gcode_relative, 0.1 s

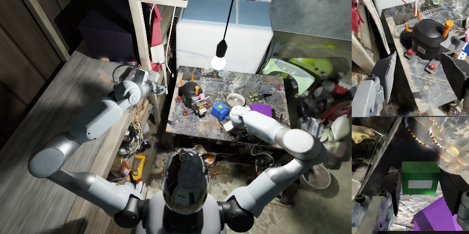R 488 -367 53, 16 -31 -94, 90 43 1, 40. L 583 121 384, 68 -35 -64, -46 -89 0, 50. Camera -97 19 1188, 52 2 -85, 3 -100 -1

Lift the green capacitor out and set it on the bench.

T1 G91 G1 X6.1 Y10.6 Z-5.6 A2.2 B1.1 C-6.2 S27.1
T2 G91 G1 X0.0 Y0.0 Z0.0 A0.0 B0.0 C0.0 S49.7
